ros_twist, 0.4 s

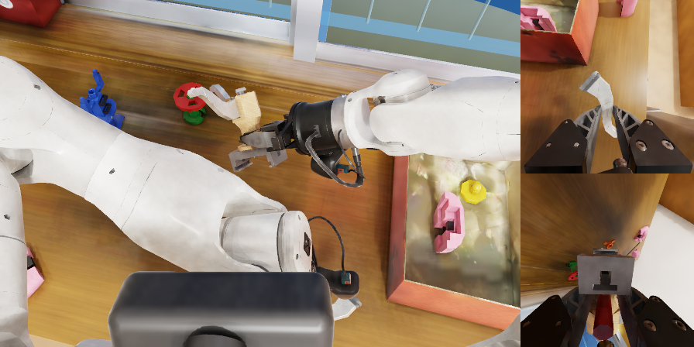R 443 -1 200, 19 83 -52, -70 49 53, 30. L 178 -105 109, -8 -35 -93, -99 9 5, 17. Camera 0 -25 854, 49 2 -87, 2 -100 -1

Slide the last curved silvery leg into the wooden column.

right_twist: {linear: {x: 0.000, y: 0.000, z: 0.000}, angular: {x: 0.00, y: 0.00, z: 0.00}}
right_gripper: {position: 0.000}
left_twist: {linear: {x: 0.021, y: 0.011, z: 0.053}, angular: {x: -0.34, y: -0.18, z: -0.61}}
left_gripper: {position: 0.000}
